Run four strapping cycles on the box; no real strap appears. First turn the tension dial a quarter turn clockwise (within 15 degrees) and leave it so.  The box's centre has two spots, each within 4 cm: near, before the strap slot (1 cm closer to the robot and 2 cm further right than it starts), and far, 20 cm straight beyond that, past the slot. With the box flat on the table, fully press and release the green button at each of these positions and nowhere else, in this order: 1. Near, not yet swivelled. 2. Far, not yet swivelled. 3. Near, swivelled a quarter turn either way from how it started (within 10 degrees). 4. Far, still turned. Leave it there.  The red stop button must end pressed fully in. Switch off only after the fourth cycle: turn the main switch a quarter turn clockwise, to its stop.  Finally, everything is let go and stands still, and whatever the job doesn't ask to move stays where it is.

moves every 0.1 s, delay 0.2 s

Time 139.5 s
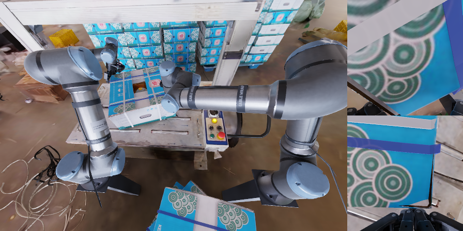C553 R495657384506599512594491534000 L363657459459591488484480403087

R502498501500499500500 L498498495
R502498501 L497498495
R502497501 L497499494
R502497501 L497499494
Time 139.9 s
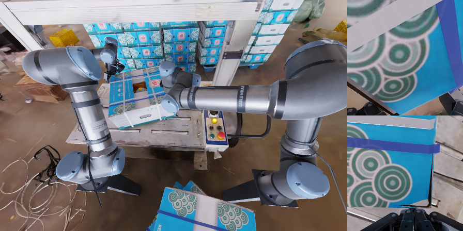C553 R495657384506599513594490534000 L363657458459591489483481403088

R502497501 L497499493
R502498501 L496499493500499500500
R501498501500499500500 L496499492
R501499501 L496499492
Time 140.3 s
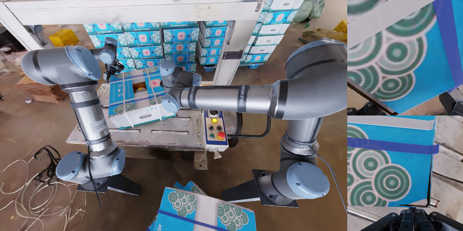C553 R495657384506599512593490534000 L363657457459591489484481403088

L496499492
L496498492
R501500500500499500500 L496498491501499500500
L496498491
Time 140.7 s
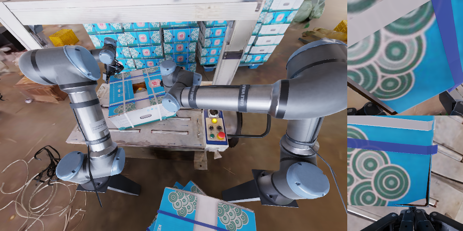C553 R496656385506599512593490535000 L362657456459591489484482403088

R501500500500498500500 L496498491
L496498491
L496498491501499500500
R501501499 L496498490
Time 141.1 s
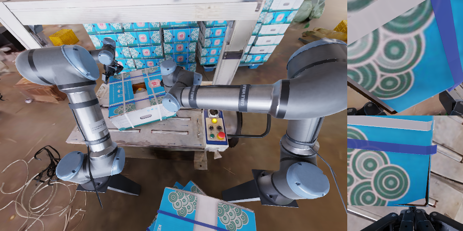C553 R496656385505599512593490536000 L361657454459591490485482403088

R501501499500498500500 L496498490
R500500500500500500500 L500500500
hold
hold
